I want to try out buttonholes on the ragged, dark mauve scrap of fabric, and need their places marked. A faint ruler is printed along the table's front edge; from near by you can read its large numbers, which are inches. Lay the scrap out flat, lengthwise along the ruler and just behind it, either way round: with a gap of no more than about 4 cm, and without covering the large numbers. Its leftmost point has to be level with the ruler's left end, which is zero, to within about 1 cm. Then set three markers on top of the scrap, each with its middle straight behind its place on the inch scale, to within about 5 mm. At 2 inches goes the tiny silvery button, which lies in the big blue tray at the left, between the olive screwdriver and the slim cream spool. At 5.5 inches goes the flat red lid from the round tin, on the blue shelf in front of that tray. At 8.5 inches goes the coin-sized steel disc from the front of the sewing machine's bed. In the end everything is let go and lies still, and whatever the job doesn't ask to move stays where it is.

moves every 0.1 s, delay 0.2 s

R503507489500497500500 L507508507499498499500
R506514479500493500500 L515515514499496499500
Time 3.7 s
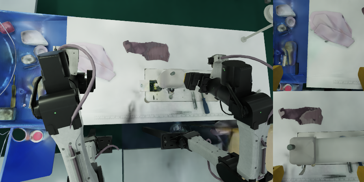C576 R592656283499587550600501500094 L478658280498589546600501503094

R508517469501490500485 L521521521498494499491
R510515466503487500485 L521524523497492499491
R507513471503488501492 L515521519497491499495
R505517475503487501489 L516521519498490499492
R504521478503486501489 L518521522499490499492
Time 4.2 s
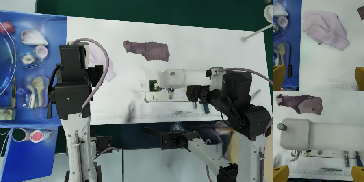C576 R596663273496588548600500508080 L486665287499590544600499504085

R504524476503484501495 L522525525498490499500
R501515483503487501500 L514519518498491499500
R499515488504485502493 L514520517498490499492
R499520490505485502493 L516519520499490499492
R500526488505483502500 L522524525498491499500
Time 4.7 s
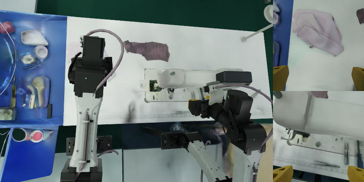C576 R599672263489587548598500522068 L494674295497592540599498512076

R497518490505485502500 L516521519498492499500
R496518494507484503492 L516519520499491500492
R496521497509483504492 L518518522500491500492
R496528496508481504500 L523523526499491499500
R494519498508483503500 L518515522500492499500
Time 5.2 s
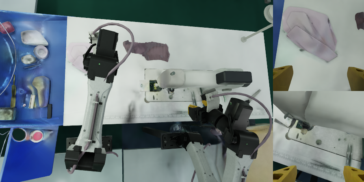C576 R602682259481584550594501534057 L502684302496593536598497520065

R492517500509482504493 L518510525502492499492
R493518502511482504493 L521508529504492499492
R494524501511481505500 L525513533503491499500
R494516501510484504500 L519512525502492499500
R493515503511483504500 L518512525502492499492
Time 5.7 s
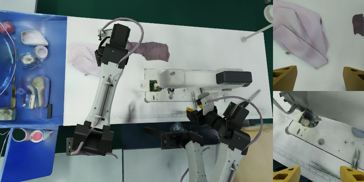C576 R603694257470581550588503548049 L510694309494595531596497527056

R493519506511483505500 L520511528503493499492
R494525505511483507500 L525515533503493499500
R494517504510486506500 L519513526502494500500
R493516507511486505494 L518515525501494500493
R492517511513486505494 L519515528502494500493
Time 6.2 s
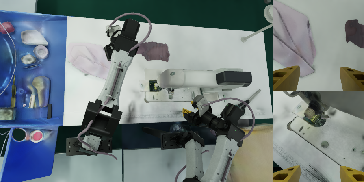C576 R602704257457575550578504562049 L519703318493596527594497534049

R491524510511486508500 L522520531500495500500
R492516506508490507500 L516516521500496501500
R491513508509491507500 L514516519500497501494
R492512512510492506500 L513512519500497501494
R491514511508493507500 L514512521
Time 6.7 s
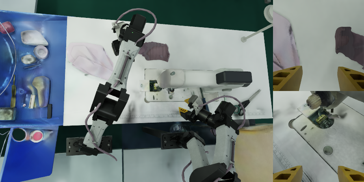C576 R601714260444568548567503574044 L525713326493597523592498539041

R490512507506494507500 L512513517500498502500
R489508507506495506500 L509511513
R489505508505495505500 L508507513501499502500
R489503507504496505500 L506505511
R490502505502498506500 L506505511501499502500
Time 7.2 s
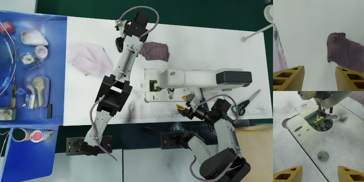C576 R600721264439562549562499578044 L529719332492597521591499541037

R491503504502499506500 L506505509
R491503504501499506500 L506506509
R491503504501499506500 L506506509500499502500
R491501503501499506500 L505504508
R492499501500499506500 L504502507
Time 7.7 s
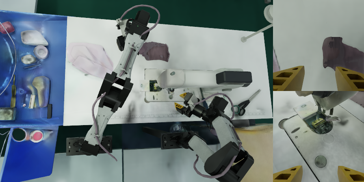C576 R599723267437560550560497580044 L531722334491598519591500541037

R493498500500499505500 L503500504
R494497501500499504500 L503498504
R494497501501499504500 L503498504
R494496501501500504500 L503499504
R496497501501500503500 L502501502
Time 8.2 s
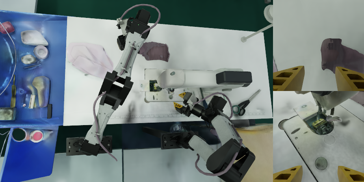C576 R598724267435559549559498581044 L531722335491598518591501542037

R497498500
hold
hold
hold
hold
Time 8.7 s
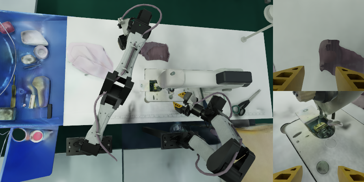C576 R597723267434556549559500581044 L532723336489597520591502542037

hold
R497510504 L500512500500501499494
R495517508 L501521501500501499494
R492522505496501502500 L500528497
R494518501494502503500 L499521495
R497515498494502503500 L499519495
R500513498495502501500 L500516497
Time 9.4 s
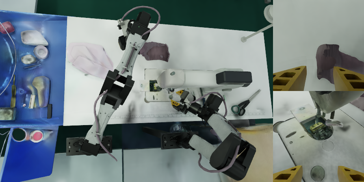C576 R596728271434555551558495581044 L532728337490597521591501542032

R500512498496501501500 L500515496
R500511498497501500500 L500515495
R500511498 L499515495
R500510498 L499513495
R501510498497500500500 L500511496
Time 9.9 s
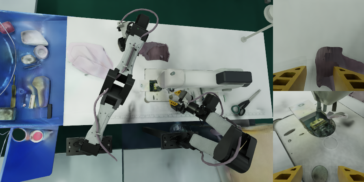C576 R595731271433555550559498581044 L532732337490597521591500542032

R501511498 L500510495
R501511498 L499509495
R501509499 L499509495
R501507498 L500508495
R501505498 L500508496
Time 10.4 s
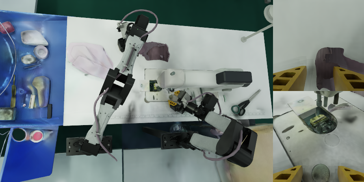C576 R595734271433555550559499581044 L532733337490597521591500542032

R502505498 L500506496
R502505498 L500504498
R502505498 L501502498
R502505499
R503505499499501497500
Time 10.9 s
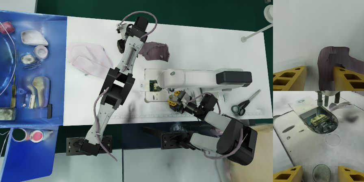C576 R595735270432554550559500581044 L532736336489597520591502542032

R503505499498501497500
R503505499498501497500
R503504499498501497500
R502504499
R503504499
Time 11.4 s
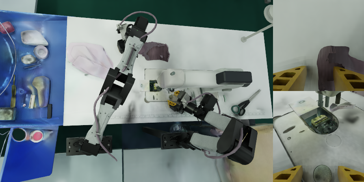C576 R594735270432554550559500581044 L532736336490598520591501542032

R502504499499501498474 L500499500500501500483
R502504499499501498474 L500499500500501500483
R503504499499501498487 L500499500500500501491
R503504499498501497495
R503504499498501497495
R503503499498501498495
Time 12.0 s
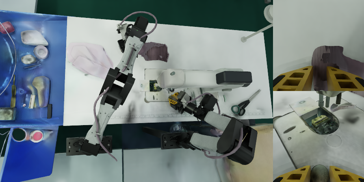C576 R594735270432553550559500581023 L532736336490598520591501541015

R503504499498501497505 L499499501501500501490
R503504499498501497500 L499499501501500500490
R503504499498501498500
R503503499498501497500
R503503500498501497500
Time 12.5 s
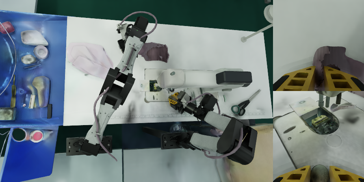C576 R594735270432553550559500581023 L532736336490598520591501541008

R503504500498501497500
R503504500498501497500
R503503499498501497500
R503503499498501497500
R503504500498501497500
R503503500498501497500
R503504499498501498500
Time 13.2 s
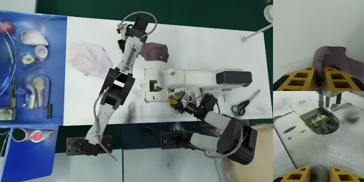C576 R594735270432553550559500581023 L532736336490597520591501541008

R503504500498501497500
R503492499498501497500 L498489499503501505500
R503482497498501497500 L497480498507501510500
R503475492499500495500 L496466496511503517500
R502470492501498494500 L495452498515504521500
R501467493504497494500 L495440500516505521500
R502467495505497494500 L493433501516505520500
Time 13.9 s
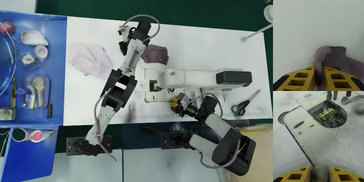C576 R594733264435562544559506580023 L532734333481595523592509538008

R501470497506498495500 L491438499514504518500
R502472499506498496500 L491442495511504517500
R501472498505499497500 L493445492510504517500
R500472498505499497500 L495443491509504516500
R500475503507499498500 L496451494509503512500
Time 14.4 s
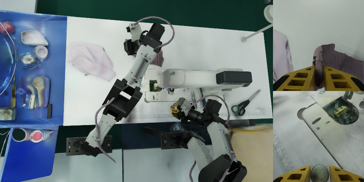C576 R593726256439570537557506582023 L532716331465585538592523532008

R501480508508499500500 L497449496509504510500
R500483510507500502500 L498444494509504509500
R498484510507500503500 L499439491509505510500
R498483510507500504500 L502444496510504507500
R498483510507500504500 L503441496510504505500
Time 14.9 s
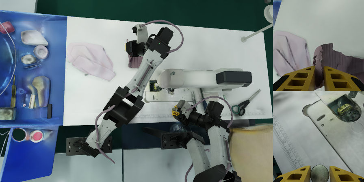C576 R594724254443574536556503583023 L532703326455578544589536526008

R497485509506500504500 L501440492509504504500
R496489506505500504500 L502439491509505503500
R496493504503500504500 L504436487509506501500
R497496502501500503500 L503436484508507500500
R498498501 L502445486508505500500
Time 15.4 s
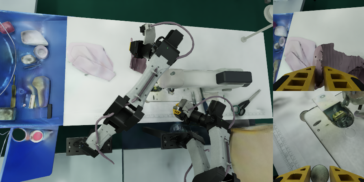C576 R594720256442571539556500583023 L534688321454573550589542521008

L502450481507505499500
L503455474506505498500
L503458471506505497500
L503465465505506496500
L502475461503505497500
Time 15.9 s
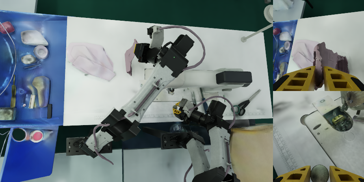C576 R593719257440569540556500583023 L537673313459572556591540514008

L504482458502505497500
L503486469502503497500
L504489468502503496500
L504492465502503495500
L507493458501505494500
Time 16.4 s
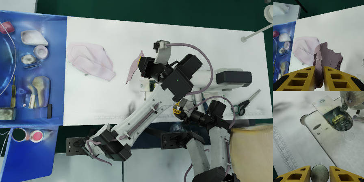C576 R593719257440569540556500583023 L539666298467572561592538506008

L506491467502503494500
L507492467502503494500
L509496465501504495500
L512498459501505495500
L508496468501503495500
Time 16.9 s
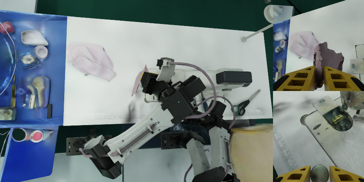C576 R593719257440569540556500583023 L543665284475573564594535497008

L511496470501503495500
L515497470501503496500
L520499465501505496500
L513498477502502496500
L516498481502501496500
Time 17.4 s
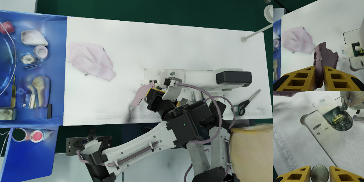C576 R593719257441570540556500583023 L550666269485574566593533485008

L521498481501501496500
L525499481501502497500
L530499488501501497500
L530499493501500496500
L528498495502500496500
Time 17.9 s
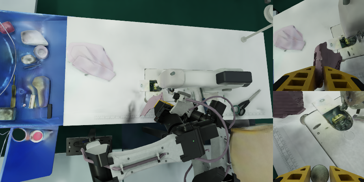C576 R594719256441570540556500583023 L559668259491574566593531478008

L523497496501499496500
L515496498501499497500
L513495500501498497500
L513496500501498497500
L514497500501499497500
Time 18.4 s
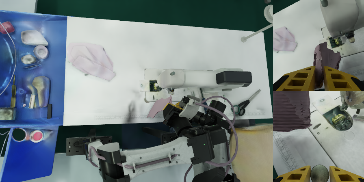C576 R594719256441570540556500583023 L567669257494574567593529476008

L513498500
L513497500
L514496500
L513497500
L509497501
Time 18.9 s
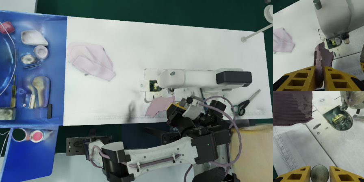C576 R594719256441570540556500583023 L571669257495574567593528475008

L506497501500498498500
L505496501500498497500
L504496501500498498500
L504496501
L504496501
